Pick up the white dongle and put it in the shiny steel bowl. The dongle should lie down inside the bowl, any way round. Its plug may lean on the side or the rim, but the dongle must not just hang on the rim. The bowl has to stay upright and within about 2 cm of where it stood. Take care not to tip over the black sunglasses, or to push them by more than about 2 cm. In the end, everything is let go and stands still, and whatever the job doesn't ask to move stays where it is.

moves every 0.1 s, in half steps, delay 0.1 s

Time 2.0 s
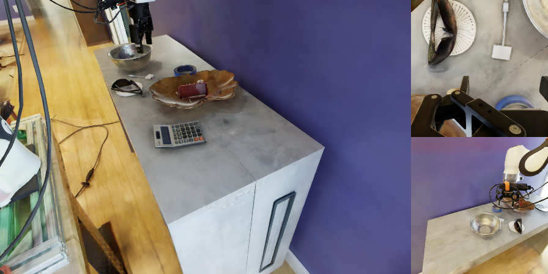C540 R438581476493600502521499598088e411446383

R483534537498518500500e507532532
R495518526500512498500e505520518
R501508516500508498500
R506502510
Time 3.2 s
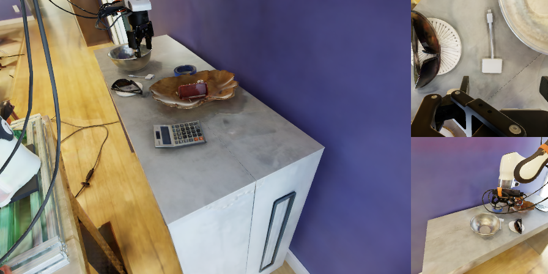C540 R435586482493600502530500595088e412452389

hold
R502530494498500494475
R502560490496500490475
R502560490498502490477
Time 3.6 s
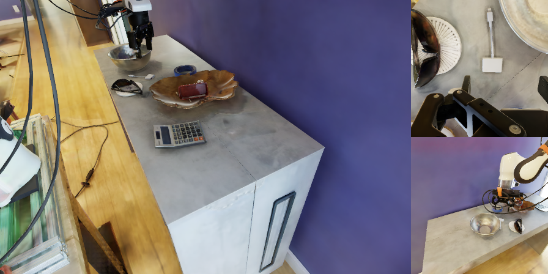C540 R435587482494600501530501595080e412452389

R500570492498502490484
R500566492498502490494
R502560494496500490500
R502542496498500492500
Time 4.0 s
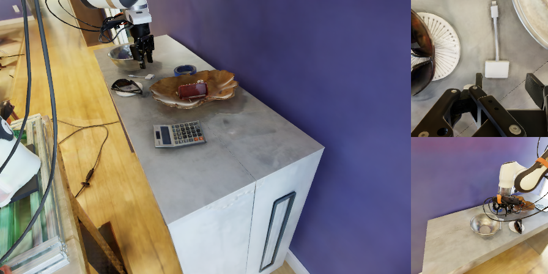C540 R435598481497600500531501595059e413457393

R504534500498500492500
R506528502
R508524502
R508524502
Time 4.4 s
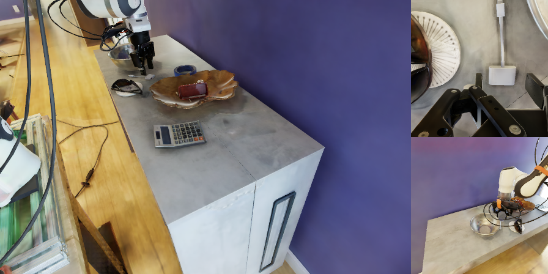C540 R435603480499600499531501595059e413460396

R508522502
R508520502
R506520502
R506520502
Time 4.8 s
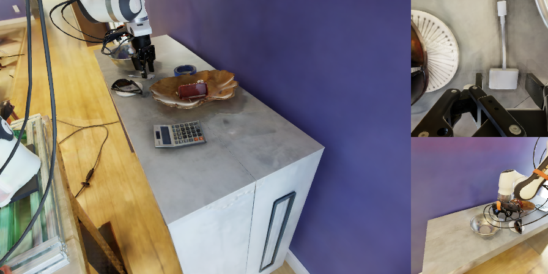C540 R435607480500600499531501595059e413462397

R506514502
R506508502
R506502502
R506500502
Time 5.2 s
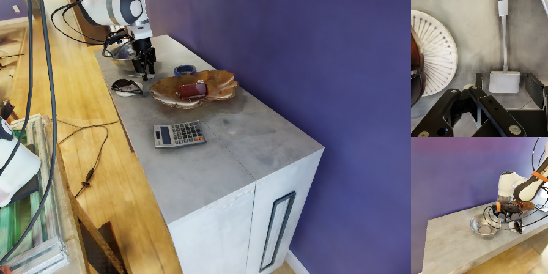C540 R435609480500600499531501595059e413463398

hold
hold
hold
hold
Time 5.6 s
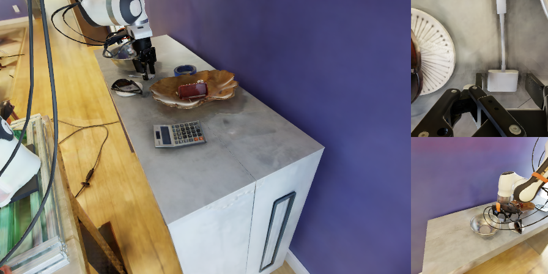C540 R435609480501600499531500595059e412463399

hold
hold
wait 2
R498500498502500502460
R498500498502500502460
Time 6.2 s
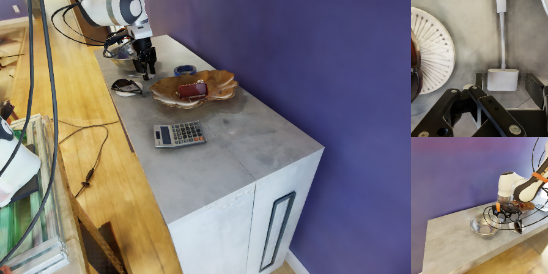C540 R436609480502600499531500595057e412463399

R498500498500500502460
R498500496500500502460
R498500496500500502462
R498500496500500502463
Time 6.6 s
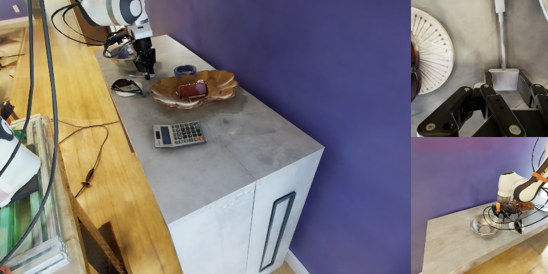C540 R436609481502600500531500595037e412463399

R498500496500500502463
R496500496
R496500496
R496500496
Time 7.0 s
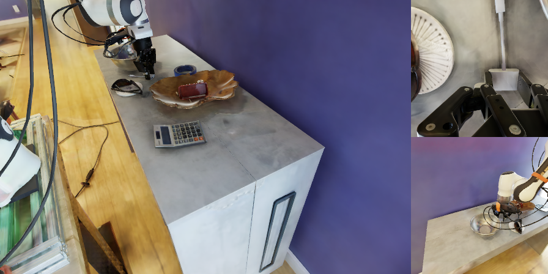C540 R436609481502600500531500595037e412463399

R496500496
R503470486
R511438476
R519396467
R526360461
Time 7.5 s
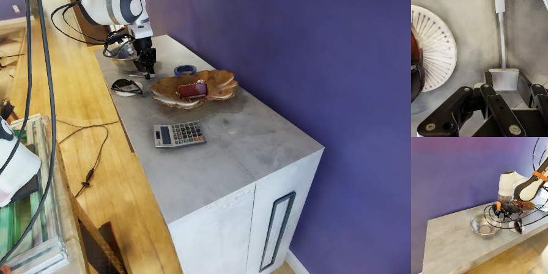C540 R437607480501600500532500595037e413461397

R506352488
R483356519
R458398550
R445440570
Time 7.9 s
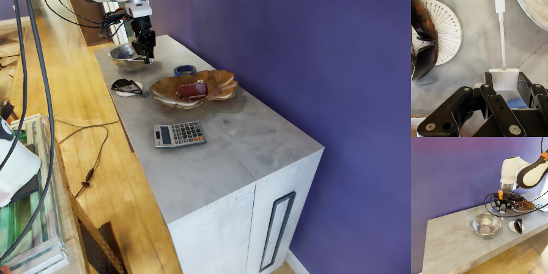C540 R439589480501600501532499595037e411452390

R447474582
R451492588
R460502591
R469504585496504500490
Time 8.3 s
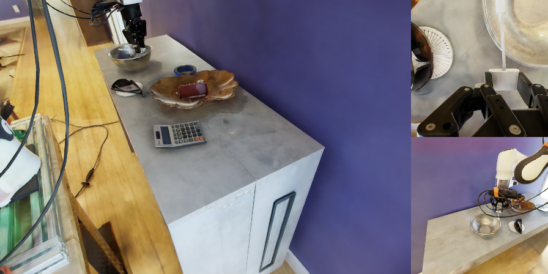C540 R430583489501600501529499596037e407452391

R477504575496504498490
R486502559496504498490
R490500552496506498490
R492498546496506498490
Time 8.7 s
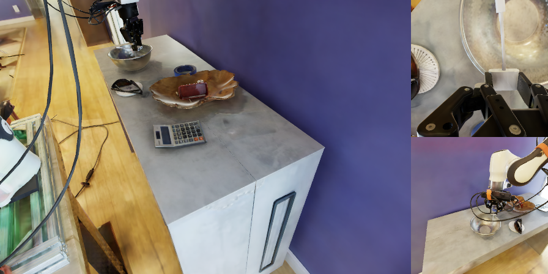C540 R425584497500600501529499596037e406457396

R494496540496504498490
R495496538496504498490
R493496534496504498490
R493496534496504498490
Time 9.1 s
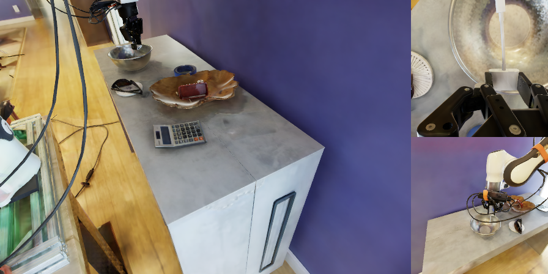C540 R424584501500600501529499596037e406459398

R493496532496504498490
R495496530496504496490
R497496524496504496490
R499496518496504496490
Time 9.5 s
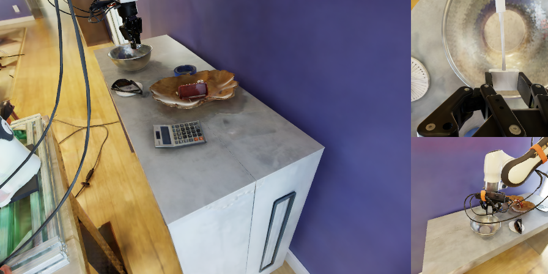C540 R422584504499600501529499596037e406461400

R501496514496504496490
R504496512496504496490
R506496512
R508498508
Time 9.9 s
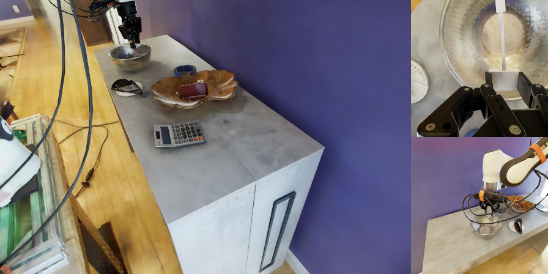C540 R421583505499600500531500595037e405462400

R508500504
R506500500
R504500498
hold
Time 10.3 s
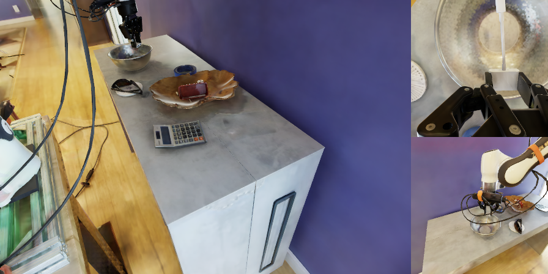C540 R422583506501600500531500595037e405463401

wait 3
R496526504
R494554510
R493576514
R495584520
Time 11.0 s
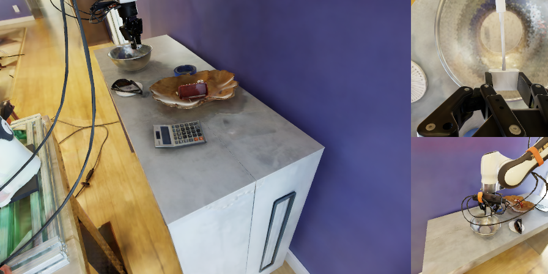C540 R422586506501600498531501595037e405465402

R497576524
R499562524
R501548522
R503536520
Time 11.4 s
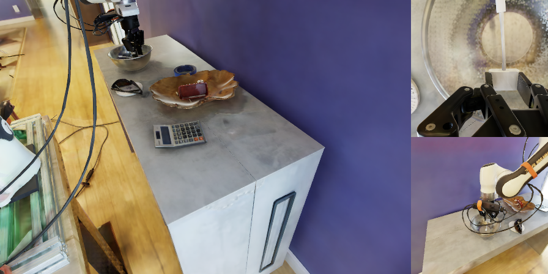C540 R421597506501600497531503595037e405471406

R503530518
R503524518
R501522516
R501522516
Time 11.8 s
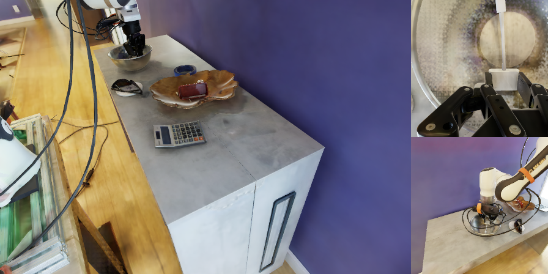C540 R421601507501600497531503595037e406474408

R501524514
R501522514
R502516512
R502510512
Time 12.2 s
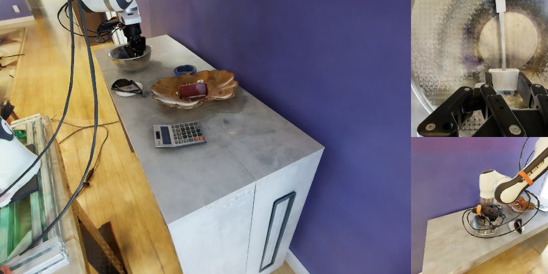C540 R421604507501600497531503595037e406476408

R504506512
R503504514
R504504512
R502504510
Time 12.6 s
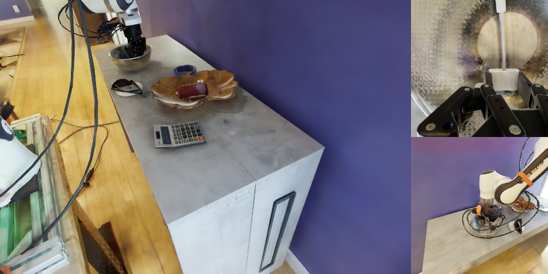C540 R421604508501600498531502595037e406476408

R500504506
hold
hold
hold
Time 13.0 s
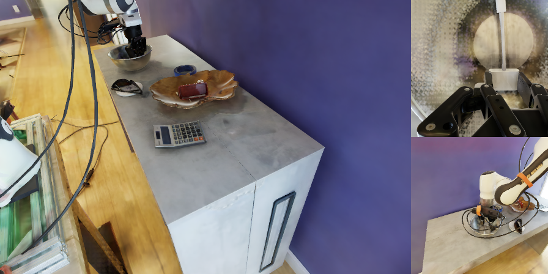C540 R421605509501600500531500595037e406477409

hold
hold
R500498498500500500515
R500498498500500500515
R500496498500500500515
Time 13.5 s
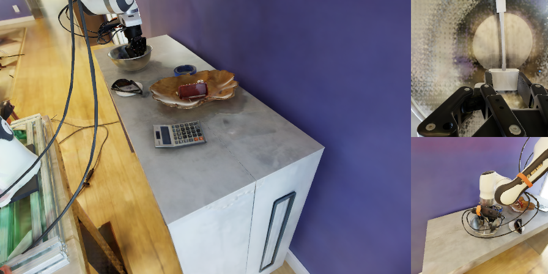C540 R421605509501600500531500595039e406477409

R500494498500500500510
R496466500
R494440500
R490404500498500500513
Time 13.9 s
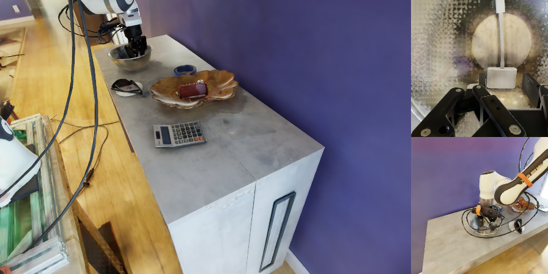C540 R421604510501600500531499595052e406476408

R484378493496500502513
R480366487494500502515
R479364483494500504506
R481404477494500504505
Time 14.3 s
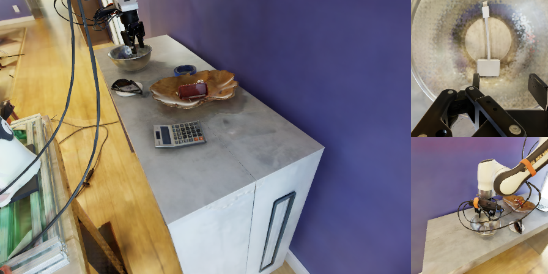C540 R421590513503600502531497595067e404471406

R483444473494500504500
R485478471494502506500
R485496469494502506500
R485498469494500506500
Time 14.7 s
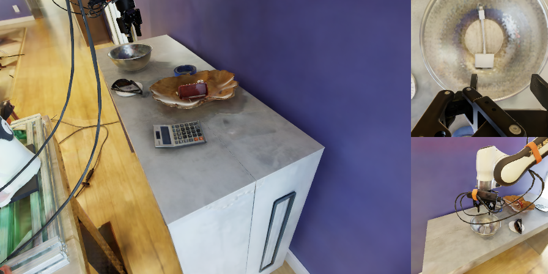C540 R420580513503600502531497595070e403466403

R487496473496500506500
R489492478496500506500
R491488484
R494488490
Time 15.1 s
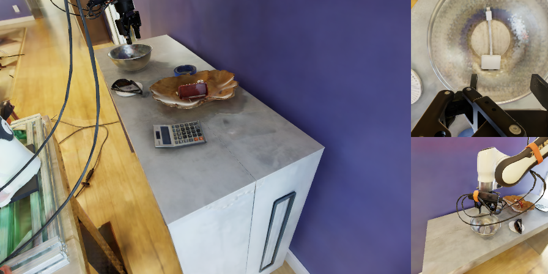C540 R419581510502600500531500595070e403465403

R498492494
hold
hold
R500504502
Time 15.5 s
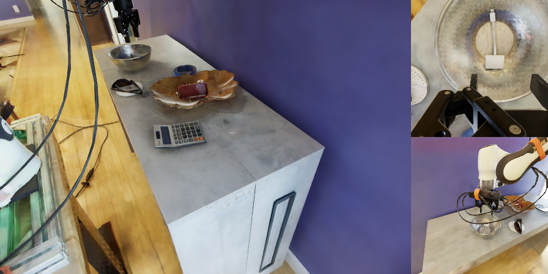C540 R418579509501600499532500595070e403463402

R500504504
R500502506
R502502506
R502502506
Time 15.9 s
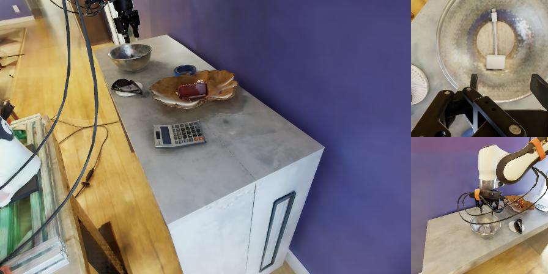C540 R418580509501600499531501595070e403463402

R502502506
R502502506
R502502506
R502502506
R502502506
R502502506
R502502506
R502502506
R500504504
R500504504
R500504502
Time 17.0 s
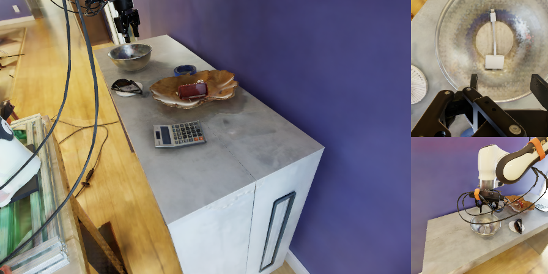C540 R418579509501600499531500595070e403463402

hold
hold
hold
hold
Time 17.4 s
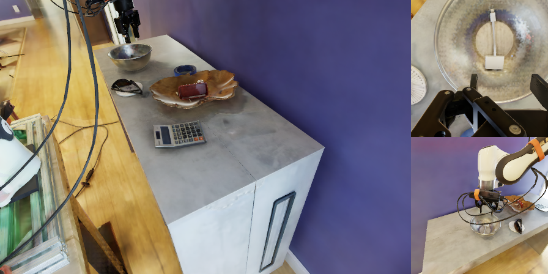C540 R419580509501600499531501595070e403464402

done
